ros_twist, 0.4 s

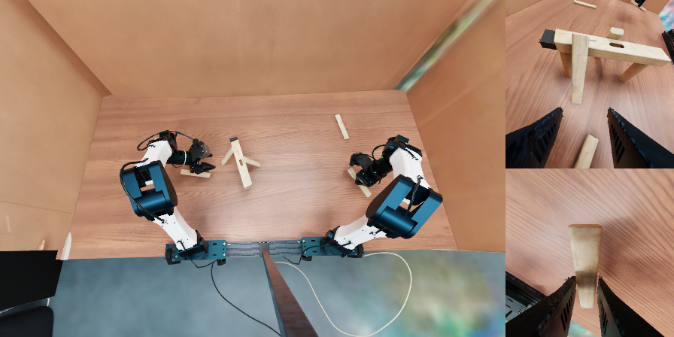R 247 -407 83, -7 10 -99, 57 -81 -12, 24. L 355 209 93, 12 -78 -61, -96 -25 13, 56. Camera 28 25 917, 33 1 -94, -3 -100 -2

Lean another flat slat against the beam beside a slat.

right_twist: {linear: {x: 0.021, y: 0.133, z: 0.019}, angular: {x: 0.28, y: -0.14, z: 0.38}}
right_gripper: {position: 0.000}
left_twist: {linear: {x: -0.014, y: 0.041, z: 0.008}, angular: {x: 0.44, y: -0.01, z: -0.20}}
left_gripper: {position: 0.057}
